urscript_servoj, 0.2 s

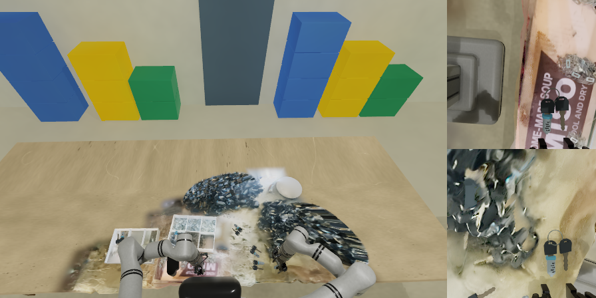R joints 29 52 -118 -109 -92 -81 290, 243 -307 69, -2 6 -100, -92 -38 -1, 25. L joints -64 -95 119 110 108 102 -4, 237 54 86, 1 -14 -99, 100 10 0, 25. Camera -42 -28 1208, 68 -3 -73, -3 -100 1
servoj([0.5085, 0.9041, -2.0681, -1.9089, -1.6053, -1.4176, 5.0603]) # right
rq_move(154) # right
servoj([-1.1098, -1.6535, 2.0817, 1.9245, 1.8838, 1.7784, -0.0741]) # left
rq_move(154) # left

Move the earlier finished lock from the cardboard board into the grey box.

servoj([0.5017, 0.9167, -2.0775, -1.9023, -1.6192, -1.4085, 5.0526]) # right
servoj([-1.1036, -1.6633, 2.0944, 1.9223, 1.8979, 1.7691, -0.0729]) # left
rq_move(152) # left
